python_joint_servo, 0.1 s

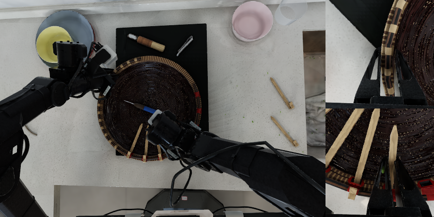R joints 54 119 -73 15 -17 2, 262 -3 51, 18 19 -97, 73 -68 0, 7. L joints -13 119 -81 11 -11 34, 454 182 47, 31 -35 -88, -75 -66 0, 14. Camera 297 -26 706, 6 9 -99, -6 -99 -10
right.servo_j([0.940, 2.083, -1.273, 0.268, -0.299, 0.037])
right.gripper.move(0.007)
left.servo_j([-0.228, 2.069, -1.422, 0.191, -0.197, 0.591])
left.gripper.move(0.014)

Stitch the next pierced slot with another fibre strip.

right.servo_j([0.934, 2.126, -1.377, 0.329, -0.295, 0.031])
right.gripper.move(0.000)
left.servo_j([-0.233, 2.069, -1.419, 0.193, -0.193, 0.592])
left.gripper.move(0.000)
